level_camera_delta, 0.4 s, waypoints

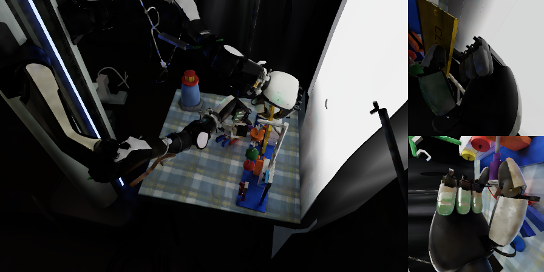R 159 742 603, 58 81 -1, -27 19 -94, 18, tips 50 99 67, 58 64 77, 27 85 -4, 45 78 -12, 57 81 -32. L 204 611 540, 0 94 -34, 98 -6 -18, 6, tips 38 -89 70, 39 -60 75, 18 -76 6, 34 -76 -8, 48 -75 -21. Camera 815, 0 79 61, 100 0 0

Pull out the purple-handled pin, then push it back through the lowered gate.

R489499503500500500486t500500500r500500500 L500506500501500501494t500500500i500500500
